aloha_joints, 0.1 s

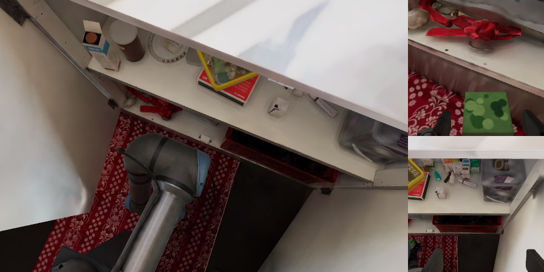R joints -73 -53 -110 -77 82 14, 374 -281 960, 52 1 -85, 1 -100 0, 88. L joints -90 -199 -101 80 116 -20, 459 201 139, 72 43 -55, 52 -85 0, 78. Camera 385 14 1253, 16 7 -98, 39 -92 0
[-1.576, -3.470, -1.759, 1.403, 2.029, -0.342, 0.89, -1.267, -0.927, -1.926, -1.348, 1.439, 0.250, 1.00]

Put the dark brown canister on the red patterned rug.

[-1.648, -3.300, -1.949, 1.368, 2.137, -0.449, 0.89, -1.267, -0.927, -1.926, -1.348, 1.439, 0.250, 1.00]
